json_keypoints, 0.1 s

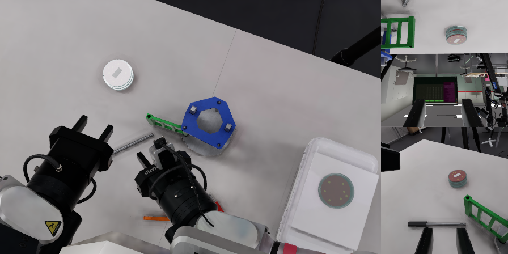R 220 128 127, 48 73 -49, 73 -64 -23, 27. L 232 240 204, 83 -2 -56, 2 100 -1, 42. Camera 165 19 1067, 15 5 -99, 33 -94 0
{"right": {"points": [162.4, 40.5, 185.5, 202.7, 143.1, 132.6, 237.3, 113.0, 121.5]}, "left": {"points": [133.1, 242.6, 271.1, 233.1, 271.1, 203.5, 231.7, 208.8, 203.9]}}

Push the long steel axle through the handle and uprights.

{"right": {"points": [166.0, 33.9, 181.0, 187.7, 144.9, 134.2, 229.9, 122.9, 126.3]}, "left": {"points": [133.1, 242.6, 270.9, 233.1, 271.1, 203.4, 231.7, 208.9, 203.8]}}
